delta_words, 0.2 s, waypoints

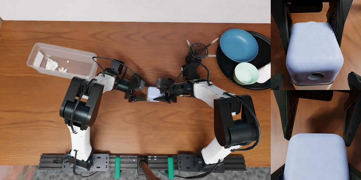R 106 837 276, -81 58 5, 6 0 100, 57. L 55 839 279, 91 38 -18, -18 -4 -98, 69. Camera 895, 1 94 33, 100 -1 0

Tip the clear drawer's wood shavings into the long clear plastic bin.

R right 1 up 1 near 2 tipnear 2 cw 1 tipleft 1 close 41 L left 27 down 17 away 15 tipaway 4 ccw 4 tipleft 7 close 45
